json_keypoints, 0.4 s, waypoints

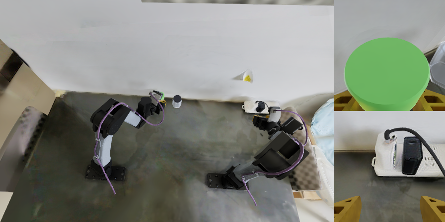R 338 -508 98, 84 6 -54, 4 -100 -3, 56. L 443 66 47, 81 -46 -37, -50 -87 0, 42. Camera -112 -8 930, 48 3 -88, 7 -100 0
{"right": {"points": [236.6, -514.4, 162.0, 336.0, -469.6, 99.1, 339.4, -545.8, 96.5]}, "left": {"points": [345.7, 121.3, 91.0, 427.3, 39.1, 47.0, 457.9, 92.6, 46.8]}}

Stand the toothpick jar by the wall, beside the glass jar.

{"right": {"points": [248.4, -530.0, 166.3, 351.4, -496.4, 102.5, 347.9, -572.0, 101.9]}, "left": {"points": [347.1, 122.4, 85.8, 430.6, 42.6, 42.2, 458.6, 92.9, 41.8]}}
